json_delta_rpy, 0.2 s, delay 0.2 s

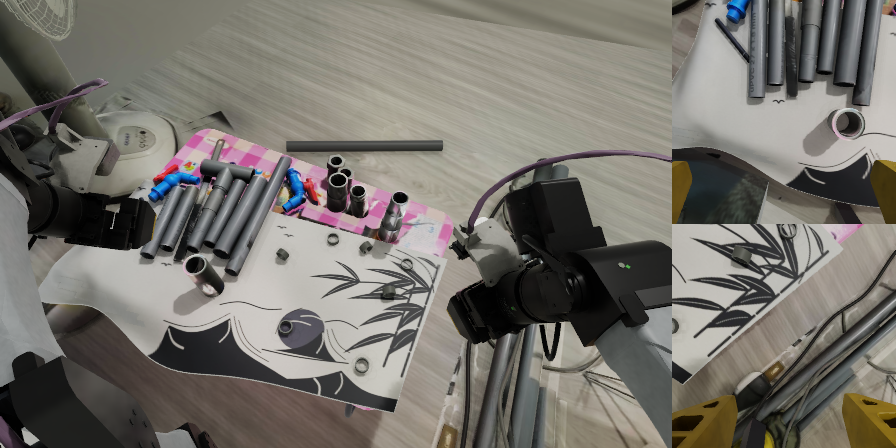R 239 -131 178, 32 16 -93, 56 -83 6, 55. L 276 378 224, 46 1 -89, -2 -100 -1, 94. Camera -11 32 701, 56 7 -83, 12 -99 0

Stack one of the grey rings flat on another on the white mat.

{"right": {"position": {"x": -4.4, "y": 18.9, "z": -16.7}, "rotation": {"roll": -0.2, "pitch": 0.5, "yaw": 5.3}}}
